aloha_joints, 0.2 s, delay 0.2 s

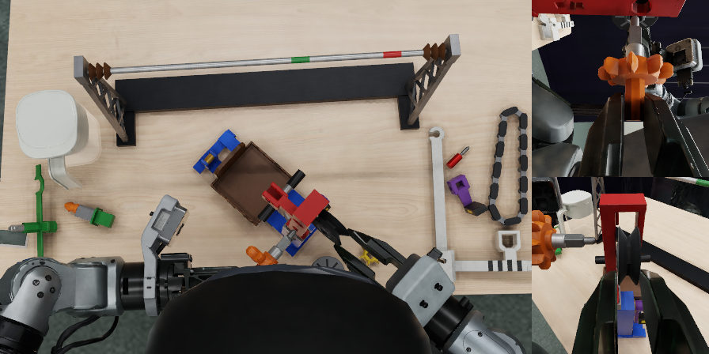R joints 23 -45 25 -28 16 -16 16, 155 -67 196, 63 73 -25, 75 -66 -2, 14. L joints 0 47 -13 -9 -93 65 -38, 116 34 195, 6 -100 -3, 0 -3 100, 13. Camera 109 20 821, 18 0 -98, 2 -100 0
[-0.006, 0.825, -0.225, -0.150, -1.622, 1.127, -0.655, 0.16, 0.394, -0.789, 0.428, -0.491, 0.280, -0.279, 0.286, 0.17]

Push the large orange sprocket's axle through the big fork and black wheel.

[-0.013, 0.786, -0.178, -0.151, -1.613, 1.176, -0.645, 0.00, 0.332, -0.761, 0.455, -0.528, 0.271, -0.189, 0.264, 0.00]
